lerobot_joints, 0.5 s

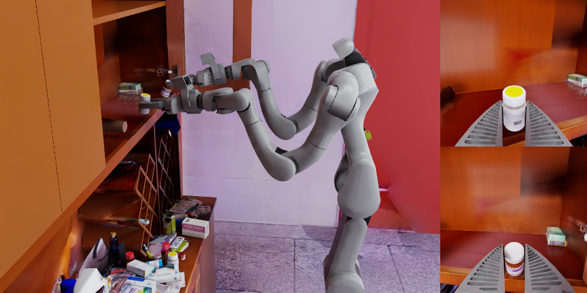R joints -45 9 0 -137 -50 -79 51, 685 -208 640, 97 13 -18, 14 -99 0, 36. L joints 46 -1 9 -130 -6 72 -5, 715 67 618, 94 -30 -16, -31 -95 1, 40. Camera 175 1778 1093, 14 -93 -34, -99 -15 0
{"right_j1.pos": -44.8, "right_j2.pos": 8.7, "right_j3.pos": -0.5, "right_j4.pos": -137.0, "right_j5.pos": -49.6, "right_j6.pos": -79.3, "right_j7.pos": 50.9, "right_grip.pos": 30, "left_j1.pos": 46.2, "left_j2.pos": -0.9, "left_j3.pos": 9.0, "left_j4.pos": -129.6, "left_j5.pos": -5.7, "left_j6.pos": 72.1, "left_j7.pos": -4.6, "left_grip.pos": 33}

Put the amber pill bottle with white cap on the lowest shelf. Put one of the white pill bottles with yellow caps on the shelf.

{"right_j1.pos": -3.4, "right_j2.pos": 20.1, "right_j3.pos": 11.2, "right_j4.pos": -77.6, "right_j5.pos": -73.4, "right_j6.pos": -78.1, "right_j7.pos": 56.4, "right_grip.pos": 20, "left_j1.pos": 26.3, "left_j2.pos": -6.5, "left_j3.pos": 10.1, "left_j4.pos": -98.7, "left_j5.pos": -3.7, "left_j6.pos": 68.7, "left_j7.pos": -1.1, "left_grip.pos": 25}
